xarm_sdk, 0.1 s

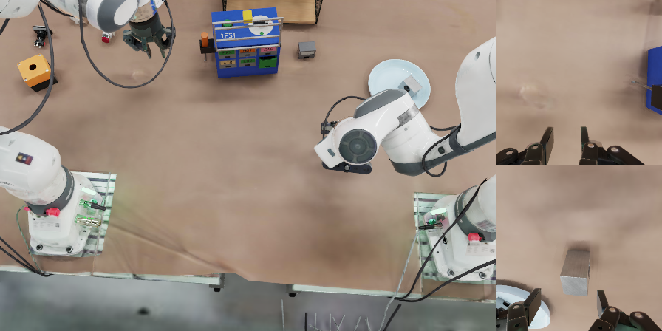R 232 -220 75, 52 -12 -84, 8 99 -9, 64. L 390 309 142, 0 0 -100, 15 -99 0, 29. Camera -250 19 1061, 34 2 -94, 6 -100 0
right.set_servo_cartesian([232.0, -220.4, 74.9, -173.8, 31.9, 178.4])
right.set_gripper_position(650)
left.set_servo_cartesian([389.9, 308.8, 142.2, -179.9, -0.2, 8.8])
left.set_gripper_position(300)

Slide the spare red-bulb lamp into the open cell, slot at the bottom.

right.set_servo_cartesian([227.1, -218.7, 49.5, -179.2, 36.6, 177.8])
right.set_gripper_position(656)
left.set_servo_cartesian([389.8, 309.0, 142.0, -179.9, -0.2, 8.7])
left.set_gripper_position(302)
